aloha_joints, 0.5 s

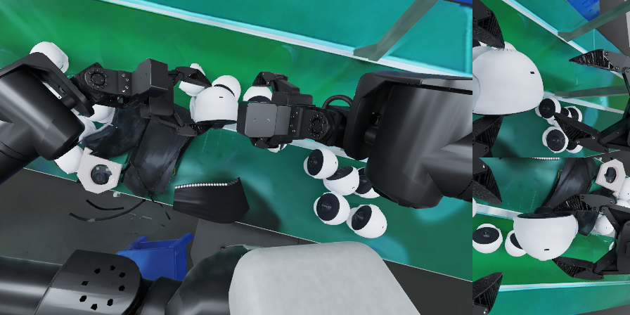R joints -142 -24 115 -121 -93 32 7, 395 109 424, 30 55 -78, 89 12 43, 92. L joints -56 97 -44 -133 63 30 -44, 389 197 399, 29 -70 -66, -96 -23 -18, 87. Camera 192 87 932, 16 5 -99, 23 -97 -1
[-0.985, 1.685, -0.769, -2.329, 1.094, 0.530, -0.761, 0.94, -2.482, -0.419, 2.012, -2.118, -1.631, 0.554, 0.122, 1.00]

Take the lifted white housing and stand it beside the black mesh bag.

[-0.987, 1.688, -0.766, -2.328, 1.093, 0.524, -0.761, 0.70, -2.483, -0.416, 2.015, -2.121, -1.634, 0.562, 0.129, 1.00]
